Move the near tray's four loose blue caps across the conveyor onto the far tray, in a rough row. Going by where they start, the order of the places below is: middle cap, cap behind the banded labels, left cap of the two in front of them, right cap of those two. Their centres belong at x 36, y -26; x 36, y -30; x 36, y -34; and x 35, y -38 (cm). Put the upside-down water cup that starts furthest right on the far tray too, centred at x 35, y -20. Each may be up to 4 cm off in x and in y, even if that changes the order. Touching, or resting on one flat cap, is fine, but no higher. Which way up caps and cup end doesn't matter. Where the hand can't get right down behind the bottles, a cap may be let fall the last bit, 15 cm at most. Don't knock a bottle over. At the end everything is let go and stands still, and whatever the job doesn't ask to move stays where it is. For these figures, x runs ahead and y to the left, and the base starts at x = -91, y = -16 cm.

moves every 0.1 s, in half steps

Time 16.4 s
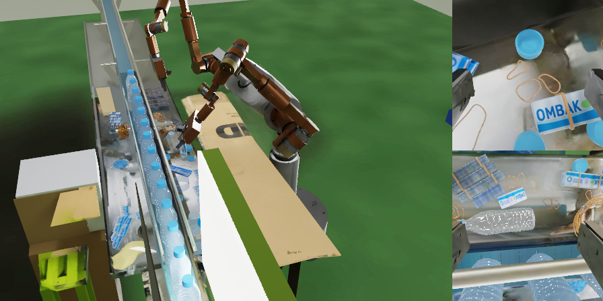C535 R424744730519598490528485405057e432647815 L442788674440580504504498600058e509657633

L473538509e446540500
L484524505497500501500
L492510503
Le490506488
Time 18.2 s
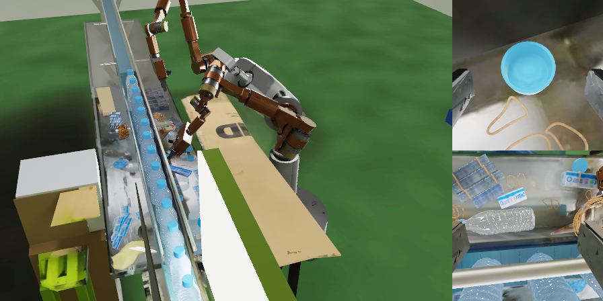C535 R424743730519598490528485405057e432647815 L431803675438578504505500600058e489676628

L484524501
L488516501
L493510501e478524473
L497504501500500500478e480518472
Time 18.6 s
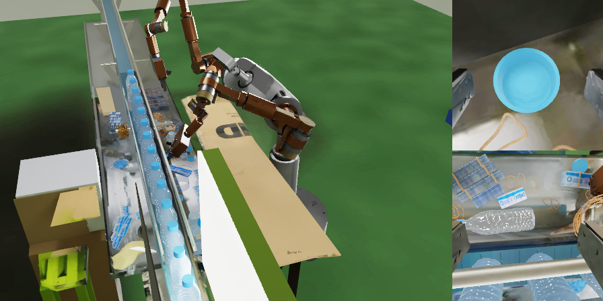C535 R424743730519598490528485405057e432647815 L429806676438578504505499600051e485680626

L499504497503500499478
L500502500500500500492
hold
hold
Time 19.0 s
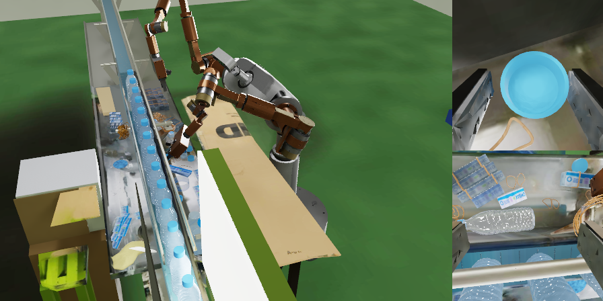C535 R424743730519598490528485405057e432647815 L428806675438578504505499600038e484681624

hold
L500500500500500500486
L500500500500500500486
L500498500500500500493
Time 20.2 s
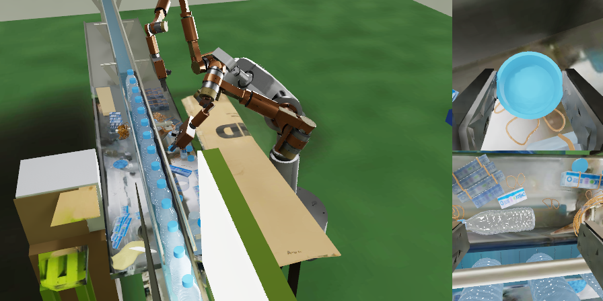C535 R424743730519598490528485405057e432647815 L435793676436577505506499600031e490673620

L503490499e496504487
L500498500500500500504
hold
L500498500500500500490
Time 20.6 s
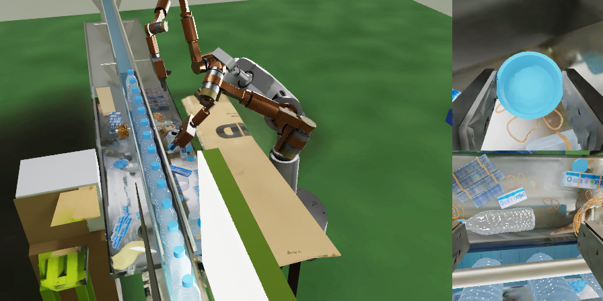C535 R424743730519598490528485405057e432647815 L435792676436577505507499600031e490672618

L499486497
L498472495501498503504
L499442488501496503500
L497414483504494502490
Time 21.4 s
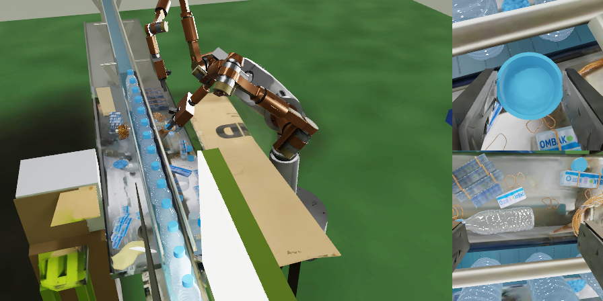C535 R425744729518598489527485405057e433646812 L434757669433574502499496600031e506658601

R519526458504502502500e524480436 L466362465507490504490e562462448
R530538437505504503500e534476403 L453366460508490502504
R541552418505504503500 L430390449508490497500
R549560404505504503500 L412412440509490496490e498510463
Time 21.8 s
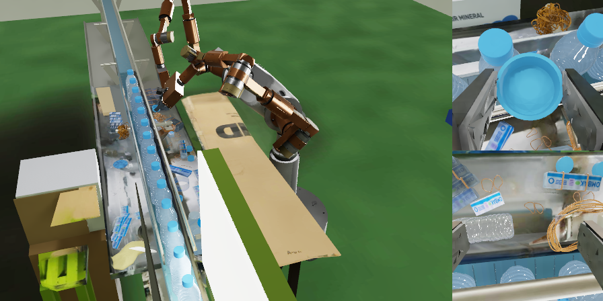C535 R432752714516598492525488404057e439643794 L421731660433574502493492599031e512655591

R551566400506506501500e539500352 L394454431509488491490e477522479
R551568400507506499500e546510351 L386488429508488488504
R552574403507506499500 L392538430508490484500
R552578405507506499500 L401574434507490481490
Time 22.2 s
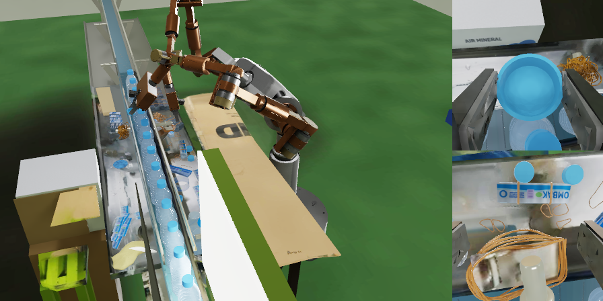C535 R441764695516599494521491403057e445645767 L400728647437578501485487598031e504662587

R550580411507508499500 L417604442506492479504e430566505
R547584416507510499500 L431620450506492479500e435566509
R536578438508508497500 L449628459504494479490
R527570455508508497500 L460638464502496479490
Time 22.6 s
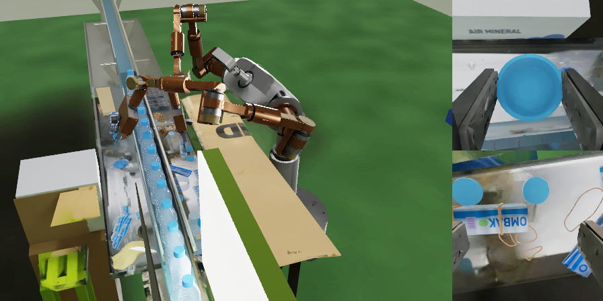C535 R452782677517599499514496401057e449655742 L384755634451587500477487596031e488679587

R518550473505506498500 L472642468502498479504
R511532488503504499500e471524478 L481644475502498479500
R504516497e458514499 L489632481500500482500e456572516
R501504498 L496622487499500484500e463564519
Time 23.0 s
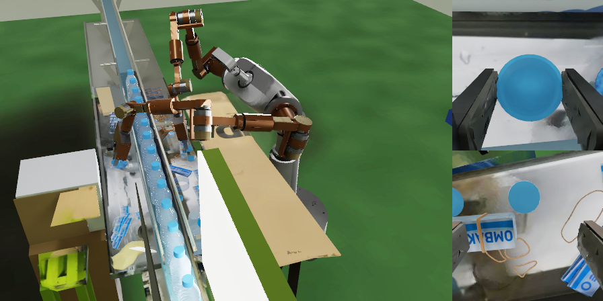C535 R453788674518598500511498401057e445660737 L380783628464593500474490596031e478695588

L498602490499500488490
Re472506506 L499588493500502491490
Re464508509 L502570496499502493504
L503558499
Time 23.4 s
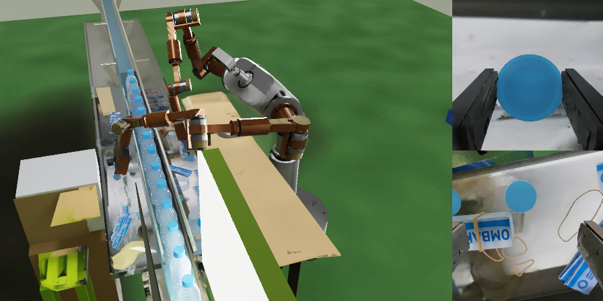C535 R453788673518598499511497401057e442661738 L379798627469595500474492596031e474704590

L502538501501500498490
L501522498
Re462512508 L501510498500500500514
Re458512508 L502504501500500500510
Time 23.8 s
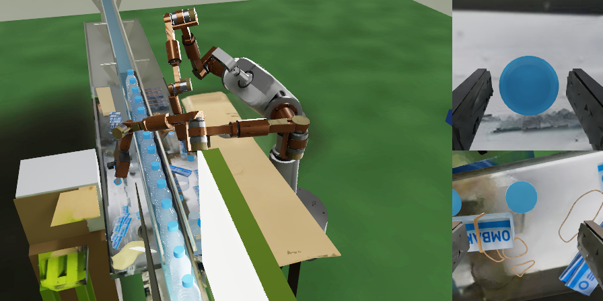C535 R453788673518598499511497401057e439662738 L379803627469595500475492596040e473707590

hold
hold
hold
hold
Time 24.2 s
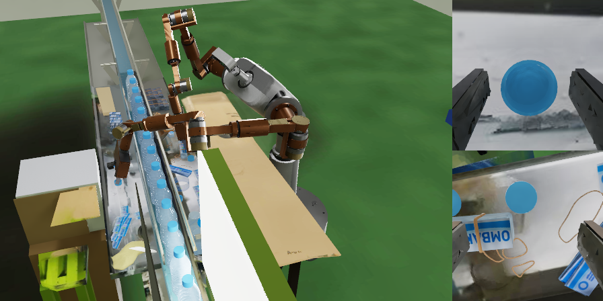C535 R453788673518598499511497401057e437662739 L379803627469595500474492596041e473707590

hold
hold
hold
hold
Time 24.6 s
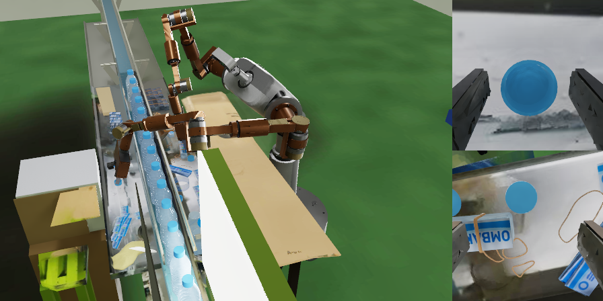C535 R453788673518598499511497401057e437662739 L379803627469595500474492596041e473707590

hold
R507510504501496503500 L500488500
R513518505502490505500 L500474500
R514540507503480508500 L504446497
R512560506503472508500e497532462 L506418492499500502500
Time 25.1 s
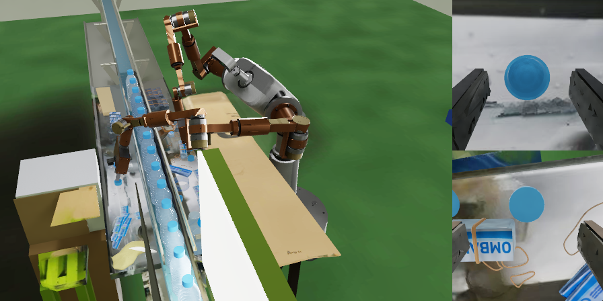C535 R455792674514599502518499402057e439663736 L380798627470595499475492596041e474704590

R508564506502482505500e486536466 L513390484497498505500
R505556503 L520374479496498507500
R504544502 L529364474497498510500
R504536502 L536366473496498512500
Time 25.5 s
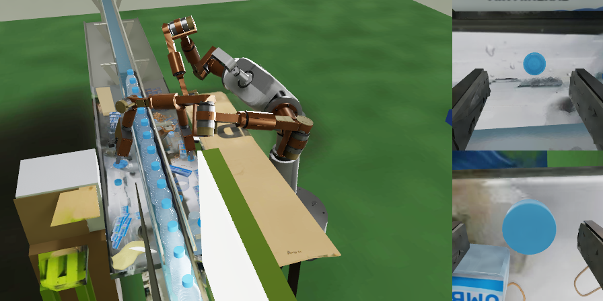C535 R457804675512599503527500404057e437670730 L385770624464593497474493596041e484686586

R502524501e475522492 L546370472495498511507
R502514501e467520499 L554374473493498510507
R500506500501500498478 L565378473492498512507e588410482
R500502500501500498478 L575384475492500512505
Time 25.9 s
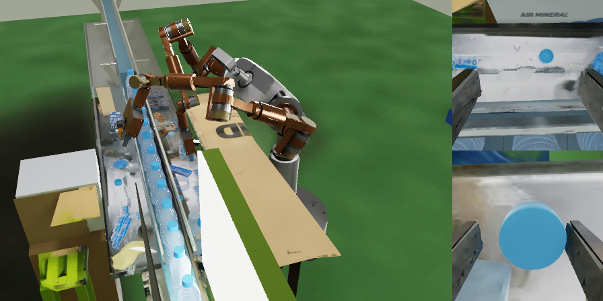C535 R457808675512599504526501404040e434673729 L398744618457590492474496596051e500668581

R500500500500500500480 L592398477493498510506
R500500500500500500486 L606414477493498510505
R500498500500500500492e472512506 L619452477494498508500
R501498498500500500492e467514508 L628486477495498506500
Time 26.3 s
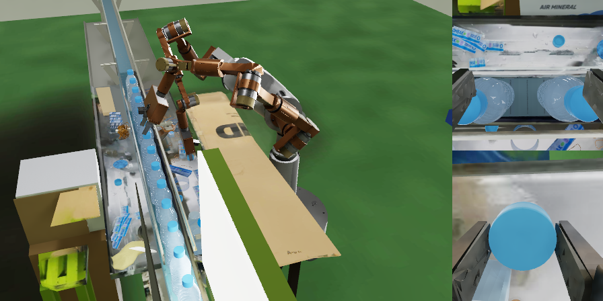C535 R457807675512599504526501403031e431674729 L421731614452587487472499596056e522655574

R501490498498500499492 L624528477
R500480500 L614558479497498501500
R500458500 L596586479e552486486
R501440498 L582604479499498497500e530494495
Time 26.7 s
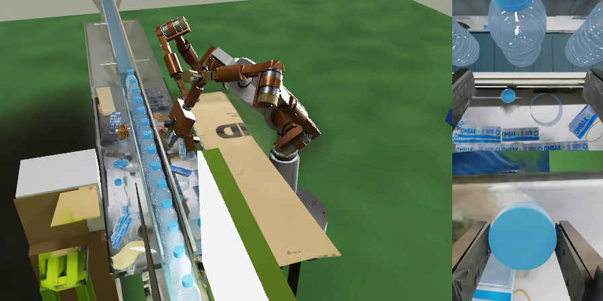C535 R457804676513599504526501403031e430673731 L442743610452586485471500596056e536651569

R501444498 L565616479501500494500
R499454497 L551622479501502494500
R498476499 L537626476501500494500
R498492499 L529626479501500494500
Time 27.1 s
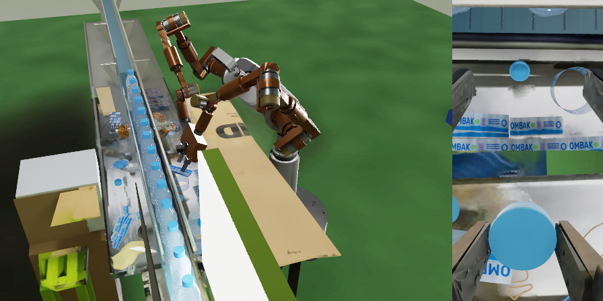C535 R458794675512599504526500403031e430668736 L453771604455588486470500595056e532653569

L517608484501502494500
L511590488503502495500
L504560493
L503538495e475502528
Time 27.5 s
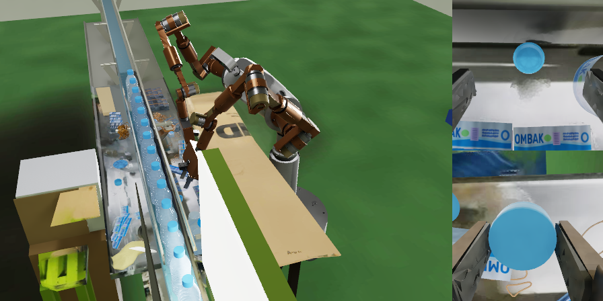C535 R457794675512599503526500404031e430668736 L455788602458590488470499595056e522656573

L498516499e490498520
hold
hold
hold
R495488497 L503508499
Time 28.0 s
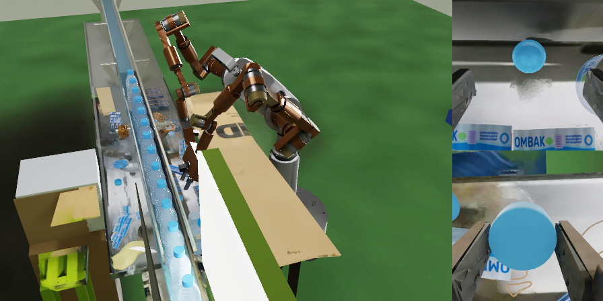C535 R457793675512599504526500403031e429668737 L455789602458590487470499595056e520656576

R489478495499498502490 L503514499500500504500
R477450488496494503490 L494536499
R468426484495494502490 L485556499
R456400475492494503490e513460545 L481558497
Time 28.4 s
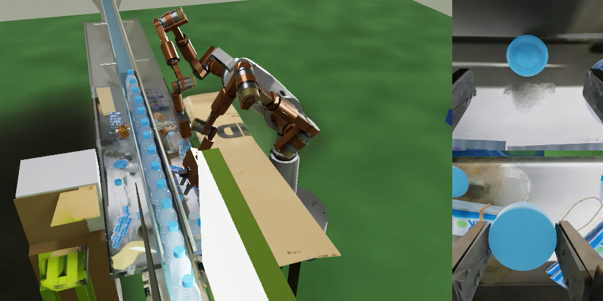C535 R452782673511599502530498405031e428665741 L454797602456589488470499595056e513658582

R451384473491492504490e524454546 L478552495e444534517
R445376472490492506490 L482542495e457530509
R442378473490490506490 L487534495
R437382470488490505490e512476533 L490522497
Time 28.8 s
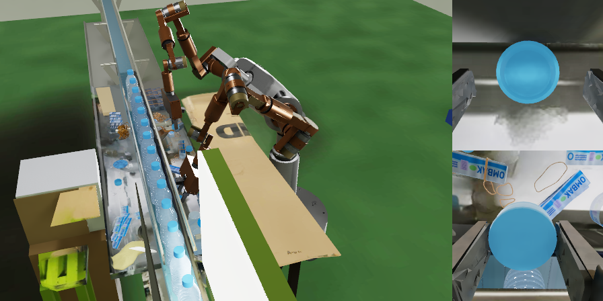C535 R441757667507600495537493407031e429659750 L451806601457589488471499596056e505664583

R430386469488490505490e516478526 L494512499
R420394468487492507490 L498506499499500502479
R412402466487490507490 L500502500499500502479
R398420462489490508490 L500500500500500500480
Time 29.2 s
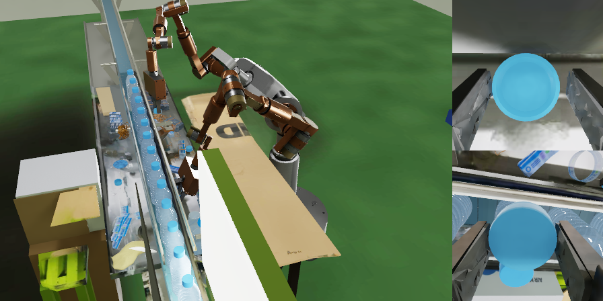C535 R423734659502599486545487412031e429658753 L449806600456589487471499596035e503665583

R391438458489490508490e488520476 L500500500500500500486
R383478456490488506490e482534464 L500498500500500500492
R380508453492486507490 L500498500500500500492
R392556456496486503490 L500490500500500500493
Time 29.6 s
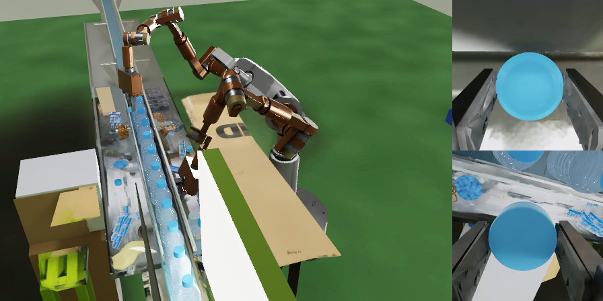C535 R401729651499598480553484417031e424664747 L449806601456589487471499596032e503665583

R405586458499486502490 L500480500
R424610464503486499490e467578441 L500456500
R439620469504486500490e478578442 L502440501498500504490
R460630473507488499490 L502442501
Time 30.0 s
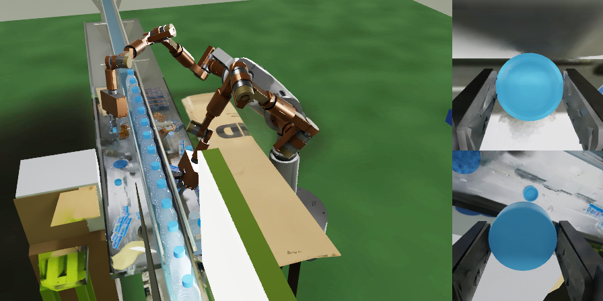C535 R383749644500598481562485423031e416681736 L449799601455588487471499596032e510659585

R469634477508488497490 L503454499500500504490e544468511
R482636482510488498490 L502476501e524482510
R492634485510490498490e498580452 L500492500
R501624489508492497490e503570459
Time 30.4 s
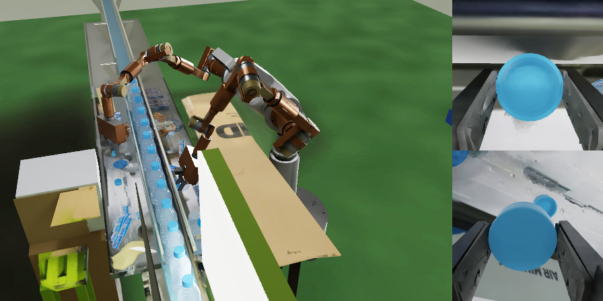C535 R379780640503599488569490428031e412700725 L450792601453587487471499596032e516655587

R504614493507494499490
R505596496505494498490
R504582497504496500490
R503564499
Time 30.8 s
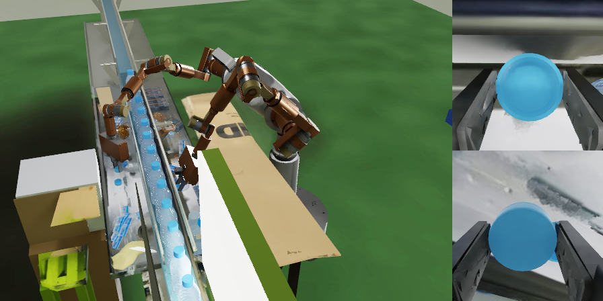C535 R379799638503600492571492430031e412711720 L450792601453587487471499596032e516655587

R503552499
R500534500
R500520500
R500510500501498498514 Le501496512
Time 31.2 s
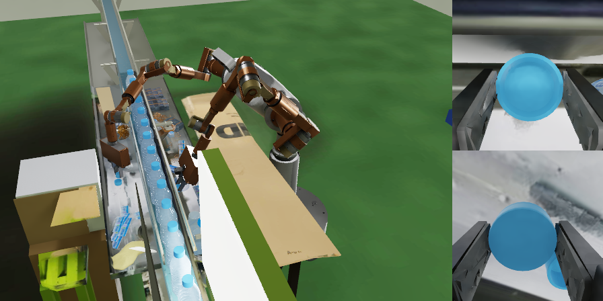C535 R379805638503600492571492430035e411715719 L450793601454588487471499596032e516655587

R500502500501498498509 Le500496513
hold
hold
hold
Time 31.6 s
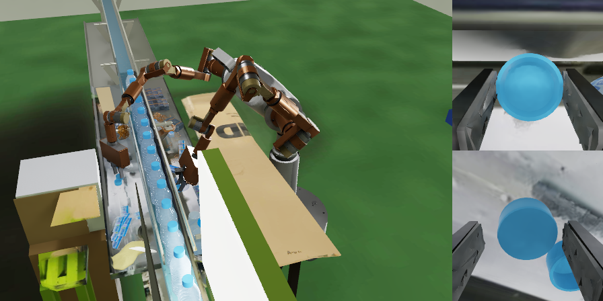C535 R379806638504600492571492430040e411715719 L450793601454588487471499596032e516654588

hold
R500486500 L500488504
R500474500 L503474508501498503490
R499442502499504502500 L504442518501498507490
R496412503497506501500 L506418528500498509490
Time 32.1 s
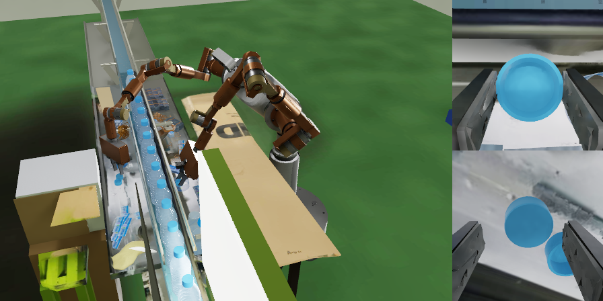C535 R379799639503600493571493430040e412711720 L451785604451586486471499596032e523651588

R495380506495510502500 L502386537502498510490
R497364510493514501500 L500368540503498513490
R503352515492516503500 L492360538503498513490
R508354520492516503500 L482358536504500511490
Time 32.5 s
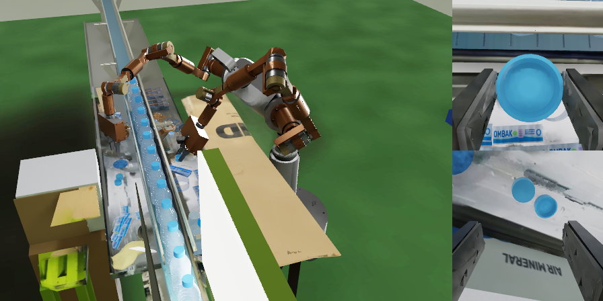C535 R379771641501599488563490423040e415693727 L451758612445583487471496596032e540645580

R521356529493516501507 L457364527505500507490
R534362535495518502507e549396545 L437372522505500507490
R551372546499518502507e567390550 L412394514507500504490
R565380553501518503505 L392412505509500500490
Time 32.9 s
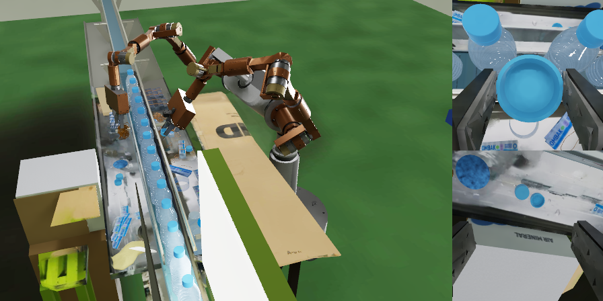C535 R388743649499599485552488415051e425672737 L435732616442581490471491595032e540648574

R584412563502516501506 L377454500511502497490
R601432570504516500500 L363486495510502494490
R610472574507516499500 L369536493508504488490
R618506576508514497500 L378572496507506486490
